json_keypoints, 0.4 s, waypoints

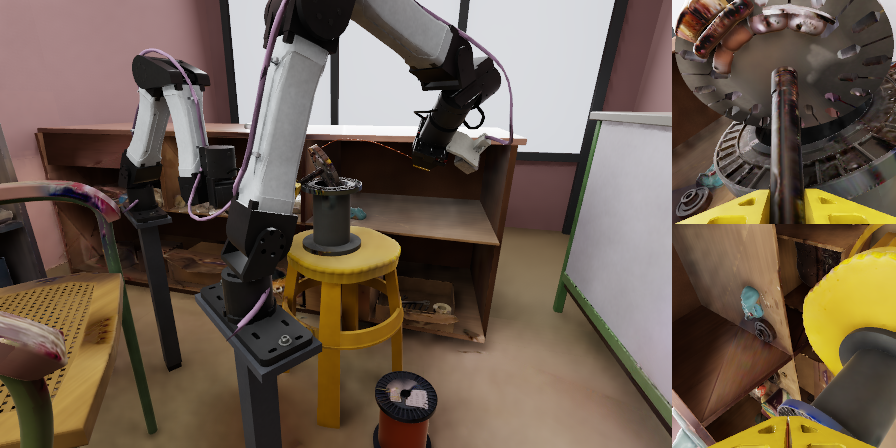R 445 -238 232, 40 62 -68, -67 -32 -67, 0. L 268 -13 167, 100 -9 0, -8 -93 -37, 14. Camera -163 -687 346, 60 73 -33, 77 -64 0
{"right": {"points": [397.4, -311.9, 313.7, 451.7, -234.8, 238.8, 438.1, -241.2, 225.1]}, "left": {"points": [148.1, -3.0, 167.7, 266.3, -28.9, 161.1, 269.1, 2.3, 173.5]}}

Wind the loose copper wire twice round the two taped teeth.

{"right": {"points": [415.1, -269.9, 354.7, 490.5, -208.0, 284.1, 482.2, -218.3, 269.0]}, "left": {"points": [148.1, -3.0, 167.9, 266.9, -22.6, 163.8, 268.5, -4.1, 171.1]}}
